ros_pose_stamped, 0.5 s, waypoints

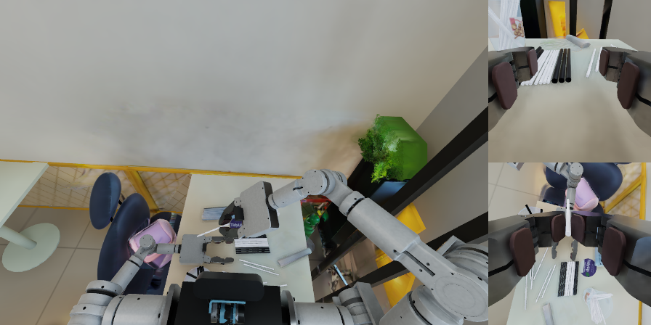R 300 51 512, 6 57 -82, 98 14 17, 19. L 358 25 55, 8 -99 -15, -100 -7 -3, 100. Camera -53 -19 1335, 64 0 -77, 4 -100 3
right_pose: {position: {x: 0.3001, y: 0.0513, z: 0.5122}, orientation: {x: -0.607, y: -0.735, z: -0.251, w: 0.166}}
right_gripper: {position: 0.0188}
left_pose: {position: {x: 0.3577, y: 0.0247, z: 0.0547}, orientation: {x: 0.548, y: -0.524, z: 0.486, w: 0.434}}
left_gripper: {position: 0.0998}

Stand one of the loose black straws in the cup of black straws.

right_pose: {position: {x: 0.3001, y: 0.0514, z: 0.5122}, orientation: {x: -0.607, y: -0.735, z: -0.251, w: 0.166}}
right_gripper: {position: 0.0183}
left_pose: {position: {x: 0.3569, y: 0.0216, z: 0.0395}, orientation: {x: 0.543, y: -0.524, z: 0.491, w: 0.437}}
left_gripper: {position: 0.0319}
